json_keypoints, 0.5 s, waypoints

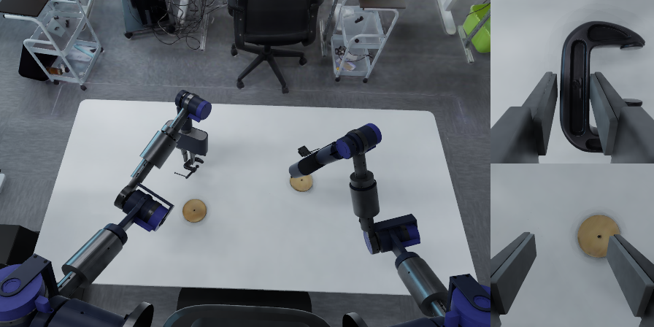R 515 -163 204, 26 22 -94, 57 -82 -4, 51. L 587 245 71, -21 4 -98, -35 -94 4, 23. Camera 17 15 1236, 44 1 -90, 5 -100 1
{"right": {"points": [484.5, -189.1, 316.9, 495.1, -133.3, 205.3, 535.6, -192.1, 202.6]}, "left": {"points": [612.1, 239.6, 187.8, 579.1, 224.5, 71.4, 594.2, 264.6, 69.9]}}

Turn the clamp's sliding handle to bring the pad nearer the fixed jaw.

{"right": {"points": [496.9, -145.3, 325.2, 507.5, -86.5, 215.4, 552.9, -139.9, 213.6]}, "left": {"points": [629.5, 211.8, 196.7, 577.9, 186.7, 90.8, 574.8, 206.4, 89.5]}}
